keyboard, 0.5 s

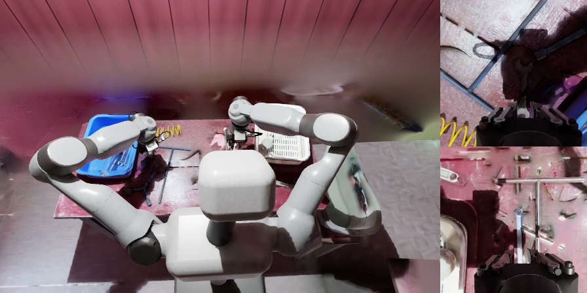R 83 1087 639, 0 100 7, -100 1 -6, 24. L -321 1109 619, -10 98 14, -83 0 -56, 24. Camera 1158, 1 86 51, 100 -1 0

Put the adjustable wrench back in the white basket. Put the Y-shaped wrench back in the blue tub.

R> d60 r40 s40 i2 e27 l1 L> a15 r25 s51 i1 q22 j1
